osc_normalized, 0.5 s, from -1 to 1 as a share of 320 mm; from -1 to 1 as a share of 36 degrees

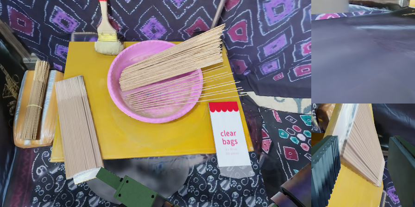R 301 5 294, 47 81 -34, 19 29 94, 34. L 453 382 598, 78 4 -62, -62 -2 -78, 86. Camera 267 -98 782, 41 -3 -91, -5 -100 2

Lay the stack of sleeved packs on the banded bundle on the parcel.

[-0.011, -0.015, -0.025, 0.095, -0.064, 0.084, 0.07, 0.000, 0.000, 0.000, 0.000, 0.000, 0.000, -1.00]
